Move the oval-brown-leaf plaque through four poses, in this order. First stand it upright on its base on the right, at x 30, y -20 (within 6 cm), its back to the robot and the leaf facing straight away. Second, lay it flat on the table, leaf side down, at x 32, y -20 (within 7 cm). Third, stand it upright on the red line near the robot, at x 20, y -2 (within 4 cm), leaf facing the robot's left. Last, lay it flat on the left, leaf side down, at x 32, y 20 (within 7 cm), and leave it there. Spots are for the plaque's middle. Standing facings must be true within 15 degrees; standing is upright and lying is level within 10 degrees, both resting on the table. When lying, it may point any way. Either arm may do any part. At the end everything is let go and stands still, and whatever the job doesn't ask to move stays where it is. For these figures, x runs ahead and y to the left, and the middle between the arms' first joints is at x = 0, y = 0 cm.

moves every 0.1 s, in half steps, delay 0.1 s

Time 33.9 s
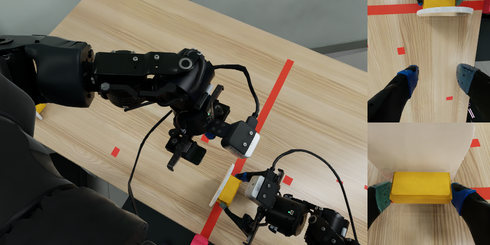C565 R523659281427552546553500585063e562590224 L509628294518598488448499415044e446574302

R497522499501500502490
R495516498e474516510
R497518499501498502490e473516508
R497514502
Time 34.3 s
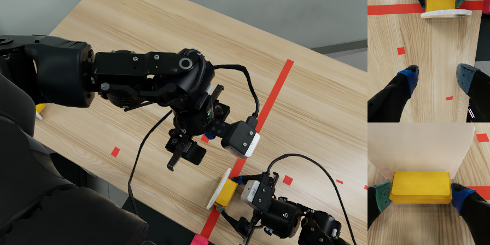C565 R522663281426550545552499586063e558593227 L509628294518598488448499415044e446574302

R496516500501502502490
R499510498
R500504500
hold
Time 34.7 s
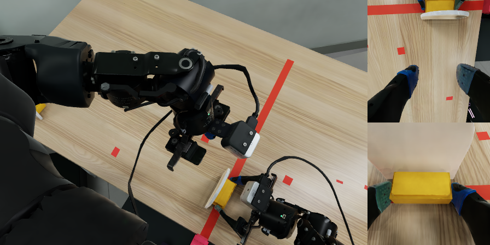C565 R522664281426549546553500585063e555594229 L509628294518598488448499415044e446574302

hold
hold
R500502500500498500532 L500500500500500500540
R500502500500498500532 L500500500500500500540
R500502500500500500526 L500500500500500500536
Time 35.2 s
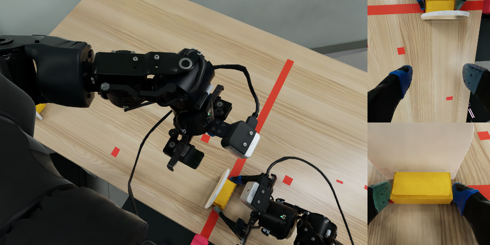C565 R522665280426549546553500585077e555594229 L509628294518598488448499415068e446574302

R501498502500500500508 L500500500500500500517
L500500500500500500507
hold
hold
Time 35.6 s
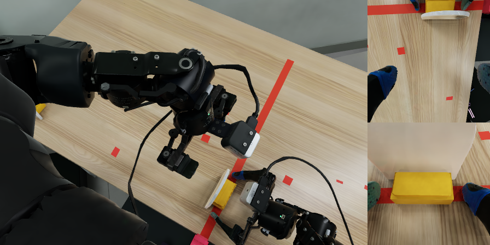C565 R522665281426549546553500585094e556594228 L509628294518598488448499415094e446574302

hold
R524486486
R547472474
R558470465500504500500
R551464472501508502500 L515520485503500505500
R548462471499512503500 L530540472506500510500
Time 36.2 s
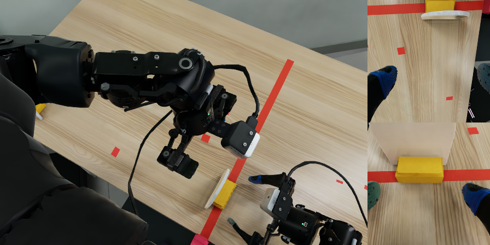C565 R532658276427549548554499584094e563590221 L510629294517598490448500414094e449576302

R551462472498514501500 L537548459504500511500
R551462472498514501500 L530550460504500511500
R550460474498514501500 L529550461505500513500
R553462475500516500500 L529550461505500513500
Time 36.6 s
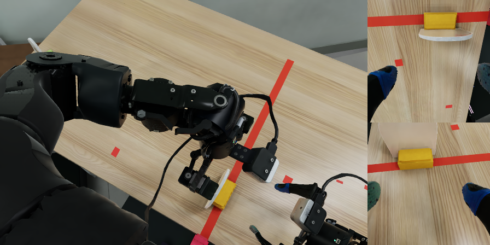C565 R544650271433549555563500578094e570583211 L518638287510599494448500415094e460582299

R552462473500516500500 L530550460504500511500e555542460
R552462473498514501500 L529550461505500513500e553542452
R547466478498514501500e522458478 L529546461502498512500
R528478484501510502500e517470490 L519528476502498508500
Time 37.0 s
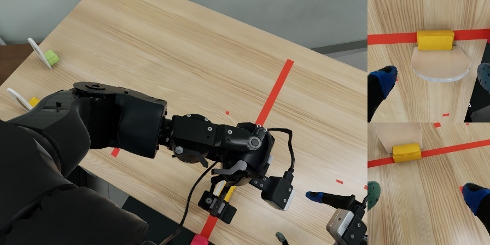C565 R555642267440549563572500569094e574576204 L525647280502600498448500415094e470588294

R521484484500504500500 L503514489
R522482490500506500500 L496506497
R528480489500508500500 L496504497e494512485
R519484489498506501500 L498504497e495514482
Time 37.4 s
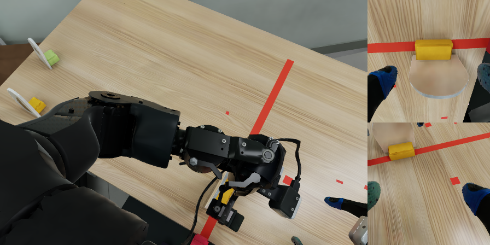C565 R559640264442549565575499567094e576572202 L525648279501600500448500415094e473590291

R513488490 L499502494
R509492492500504500500 L500500496
R510492494
R511492491499504503500
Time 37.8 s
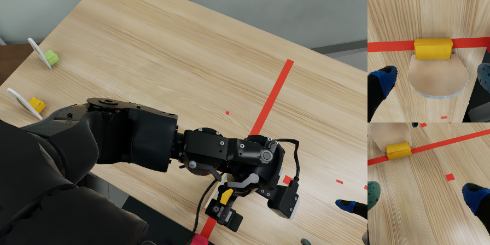C565 R562637263444549567576499564094e576569201 L525649279500600499448500414094e472591290

R512490493
R511494491498504501500
R506498494
R503500496
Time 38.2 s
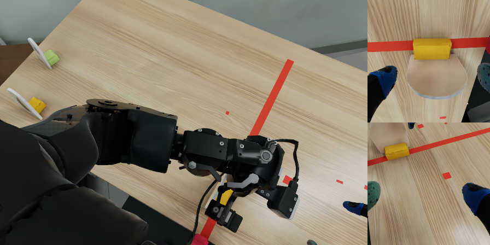C565 R564636262446549568578500562094e577568200 L525649279500600499449499414094e473591289

hold
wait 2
L503528501505502509500
L504550503510504517500
L500554500511504519500
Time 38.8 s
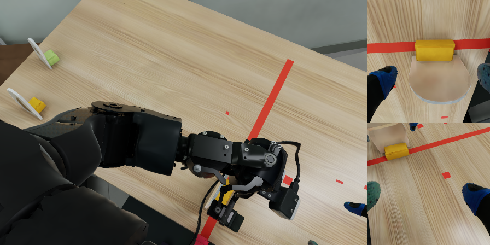C565 R564636262446549568578500562094e577568200 L526653279495600503447499415094e475592287

L498544501509502516500e529512466
L494534501506500510500e516514468
L490528499502498508500
L493524504502498508500
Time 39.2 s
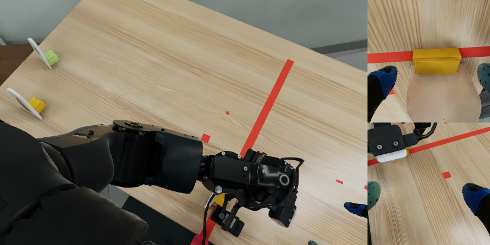C565 R564636262446549568578500562094e577568200 L525660279487599508446500416094e481593282

L497518502503500505500
L497516502503500505500
L495516503e507506480
L497516502503500505500e506508478
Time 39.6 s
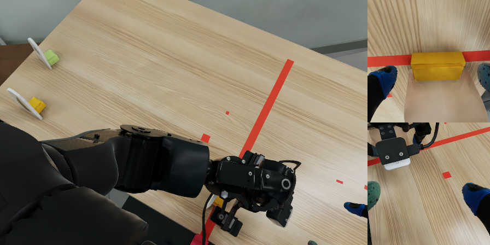C565 R564636262446549568578500562094e577567200 L524664280483598511446500416094e483593280

L495516496
L498510497
L497504502
hold
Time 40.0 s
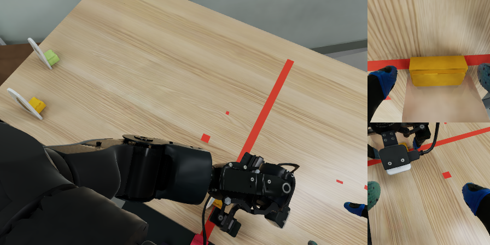C565 R564636262446549568578500562094e577567200 L524665280481598511447499415094e484594277

hold
L500502500500500500460
L500502500500500500460
L498500501501500502460
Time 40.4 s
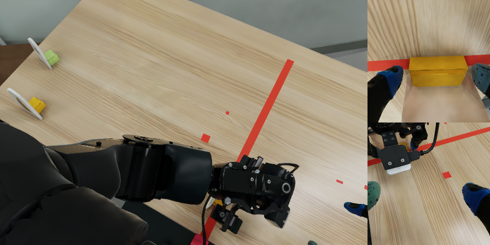C565 R564636262446549568578500562094e577567200 L524666280481598510447499415063e484594277

L500500500500500500460
L502500499500500500460
L500500500500500500460
L495460512504494491490
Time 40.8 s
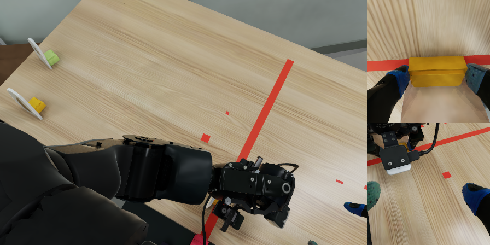C565 R564636262446549568578500562094e577567200 L524666280481598510447499415063e483594278

L489420525508486482490
L488436532508480473490
L491468528506478469490
L483490530507476471490
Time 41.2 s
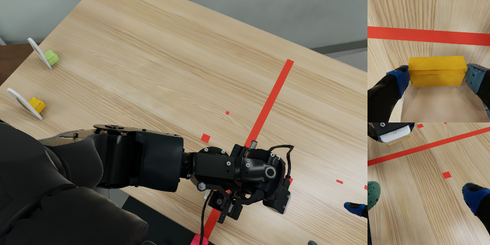C565 R564636262446549568578500562094e577567200 L522655285493599514457510410063e473595282

L482494533509476472490
L482496533509478472490
L482496533509478472490
L480496534508476473490
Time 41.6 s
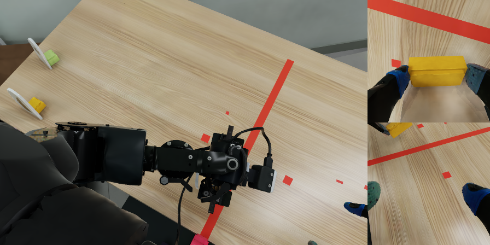C565 R564636262446549568578500562094e577567200 L518654293512597523478525406063e459595283

L482496533508476473490
L481496536509476472490
L480496534509476472490
L477496533509476475490
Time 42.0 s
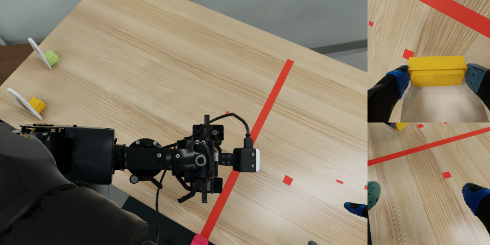C565 R564636262446549568578500562094e577567200 L515653300527591532501533406063e449594282

L480496534509476475490
L479496537509476472490
L477496536509476472490
L475498537509476475490
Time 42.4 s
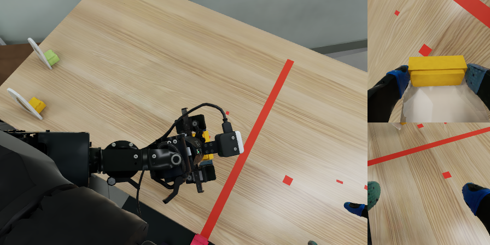C565 R564636262446549568578500562094e577567200 L512652307538583542521536409063e442593279

L477498536509476475490
L475500537509476475490
L474500535509476475490
L474500535509476475490
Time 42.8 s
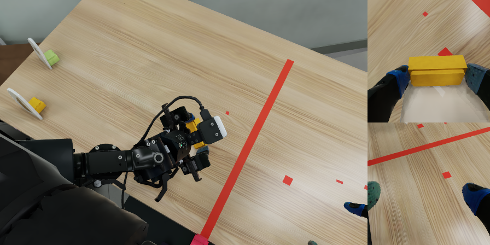C565 R564636262446549568578500562094e577567200 L509651314546570554543536417063e437592275

L474500535509474475490
L473500538507474475490
L477500536509476475490
L475500537509474475490e511516462
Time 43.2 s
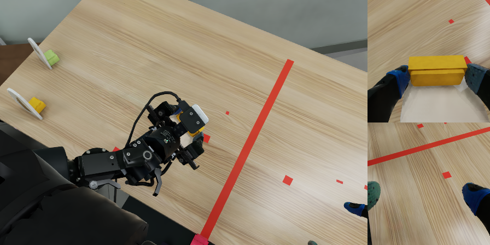C565 R564636262446549568578500562094e577567200 L505650321549557566562530428063e436593271

L476502534507474475490e517518461
L474502535508474473490
L474500535508476473490
L473502534507476475490
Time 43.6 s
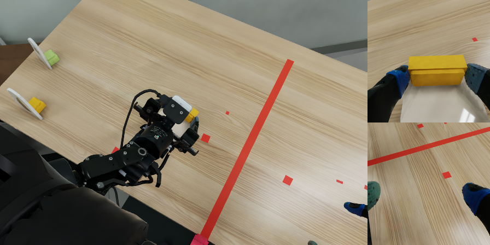C565 R564636262446549568578500562094e577567200 L501649330546541579581518444063e440596264

L476500534509476475490
L477502536508476473490
L477502540508474473490
L485516531506482483490
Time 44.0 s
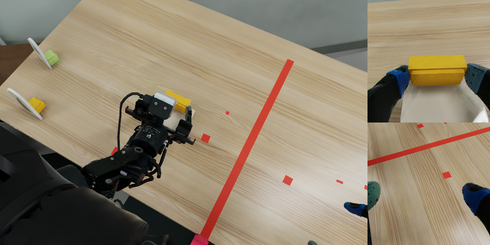C565 R564636262446549568578500562094e577567200 L496649336538528588591504459063e446598262

L494532515503492494490
L495534507
L496526509
L496518509501498497490
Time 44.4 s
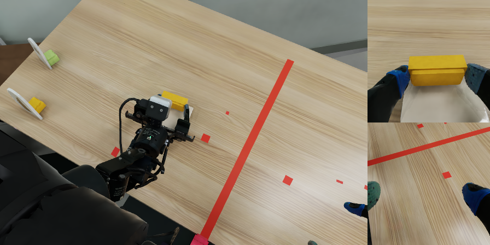C565 R564636262446549568578500562094e577567200 L495655337537526589592502462063e452600264

L498514508
L498512508501496497490
L499512507
L499512507
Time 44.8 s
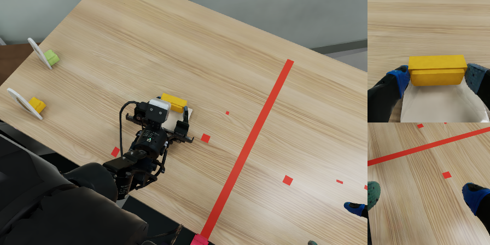C565 R564636262446549568578500562094e577567200 L495658338536525590593501462063e456601266

L498510508
L498504508
L498502505
hold
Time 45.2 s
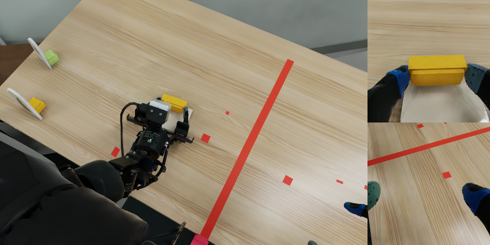C565 R564636262446549568578500562094e577567200 L495660338536524590593501462063e459601268

hold
hold
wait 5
L500500500500498500532
L500500500500498500532
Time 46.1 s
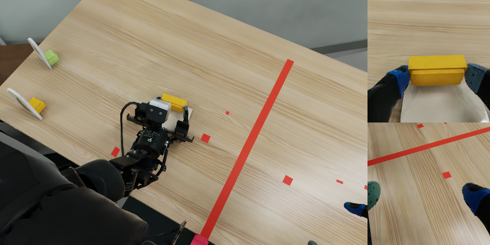C565 R564636262446549568578500562094e577567200 L495660339535525590593500463068e459601268

L502498499502500499526
L501496502502500499507
L501496502
L501496502
